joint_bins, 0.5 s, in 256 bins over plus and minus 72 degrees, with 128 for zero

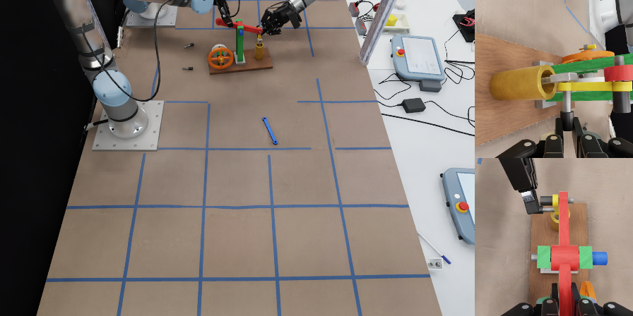R joints 122 -89 115 -134 -98 22, 405 -9 209, 32 6 -95, 13 -99 -2, 16. L joints -97 -143 -53 -131 65 -275, 534 57 110, -81 -34 -48, -51 -1 86, 13. Camera 426 -1138 1018, 0 51 -86, 100 -1 0

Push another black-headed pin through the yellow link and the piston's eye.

128 128 128 128 128 128 45 128 127 129 128 128 128 0
